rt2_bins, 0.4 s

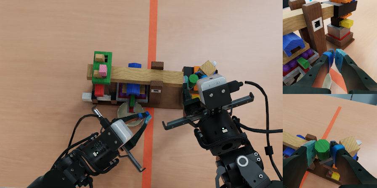R 287 -84 208, 88 33 -35, 35 -94 0, 17. L 243 0 81, 65 -75 -15, -76 -64 -10, 0. Camera 44 4 914, 29 1 -96, 3 -100 0

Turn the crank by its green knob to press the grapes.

0 129 128 128 128 129 127 159 128 128 128 128 128 128 255
